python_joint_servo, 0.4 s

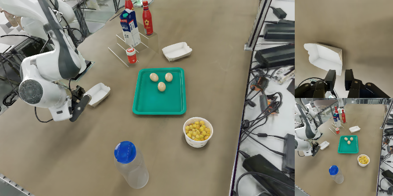R joints -32 17 -15 -126 11 108 -44, 282 -257 89, -30 49 -82, -23 -87 -44, 19. Camera 880 -597 728, -35 55 -76, 90 41 -12
arm.servo_j([-0.564, 0.289, -0.261, -2.194, 0.190, 1.881, -0.775])
arm.gripper.move(0.019)

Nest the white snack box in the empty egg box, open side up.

arm.servo_j([-0.558, 0.326, -0.244, -2.283, 0.220, 2.003, -0.792])
arm.gripper.move(0.020)
